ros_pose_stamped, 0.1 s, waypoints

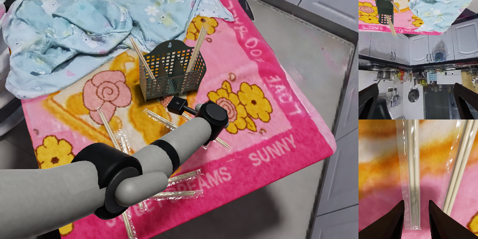R 554 -76 17, -3 7 -100, 88 47 1, 29. L 274 258 450, 78 3 -62, -2 100 1, 89. Camera 226 -291 788, 35 32 -88, 84 -52 15
right_pose: {position: {x: 0.5538, y: -0.0759, z: 0.0166}, orientation: {x: -0.513, y: -0.857, z: -0.024, w: 0.030}}
right_gripper: {position: 0.0289}
left_pose: {position: {x: 0.2738, y: 0.2581, z: 0.4502}, orientation: {x: -0.007, y: 0.900, z: 0.011, w: 0.436}}
left_gripper: {position: 0.0892}

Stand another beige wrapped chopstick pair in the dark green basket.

right_pose: {position: {x: 0.5502, y: -0.0752, z: 0.0114}, orientation: {x: -0.506, y: -0.861, z: -0.024, w: 0.037}}
right_gripper: {position: 0.0301}
left_gripper: {position: 0.0891}
